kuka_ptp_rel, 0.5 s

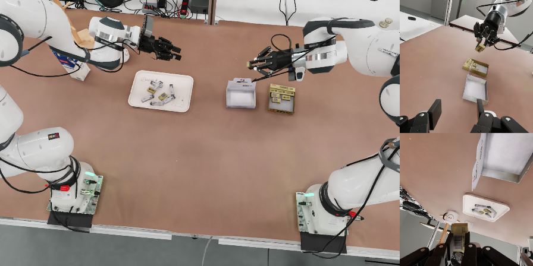R joints 11 8 8 -131 88 131 28, 520 -189 219, 12 85 -52, -95 -5 -30, 20. L joints 25 25 -49 -122 -78 137 115, 536 136 234, 3 -92 -39, -95 -15 28, 53. Camera -210 -8 1085, 41 2 -91, 9 -100 2

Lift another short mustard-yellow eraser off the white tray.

R: PTP_REL {A1 -0.20, A2 -2.30, A3 -1.80, A4 -2.00, A5 -17.96, A6 3.64, A7 16.77}
R: GRIP(0.0)
L: PTP_REL {A1 -3.32, A2 -3.40, A3 2.14, A4 -2.15, A5 9.66, A6 4.55, A7 -0.40}
L: GRIP(52.5)
